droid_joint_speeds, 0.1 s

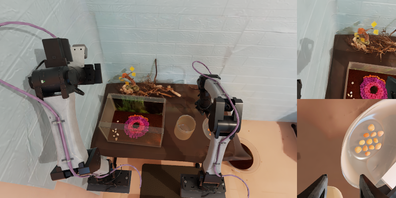R joints 0 122 97 -81 14 50, 343 -272 95, -26 -25 -93, -70 -62 36, 35. L joints 14 85 128 -88 6 5, 300 287 457, 72 7 -69, 11 -99 1, 90. Camera -101 28 914, 55 3 -84, 6 -100 0

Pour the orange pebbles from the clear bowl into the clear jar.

[-0.07, 0.01, -0.36, 0.36, 0.02, -0.06, 0.61, 0.00, 0.00, 0.00, 0.00, 0.00, 0.00, 0.00]
